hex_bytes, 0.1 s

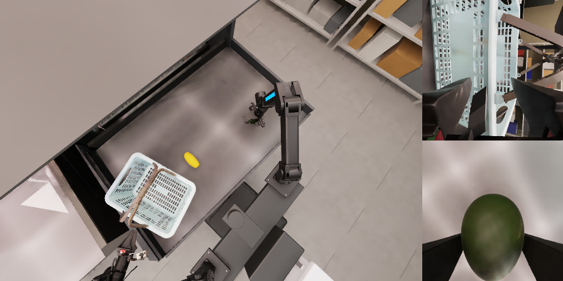R 293 1022 391, 0 100 -1, 31 -1 -95, 62. L -381 873 -260, 16 33 93, 16 -94 31, 54. Camera 1079, 0 97 23, 100 0 0

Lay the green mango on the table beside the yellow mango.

7FA8047CF80080080071C8008008008008008005E6
